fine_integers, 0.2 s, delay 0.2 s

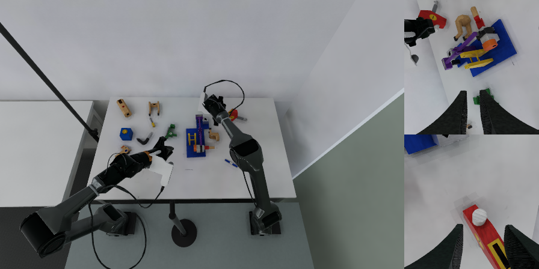R 506 -146 104, 39 -27 -88, 88 -17 44, 41. L 242 86 220, 59 -48 -65, -60 29 -75, 16. Camera -120 -36 980, 50 -1 -87, 0 -100 1
50620,-14587,10400,20935,16516,1922,4084,24249,8601,22019,-12986,22676,-11150,1577

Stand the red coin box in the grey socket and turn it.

51927,-15334,7505,20959,16483,1915,4132,24249,8601,22019,-12986,22676,-11150,1455
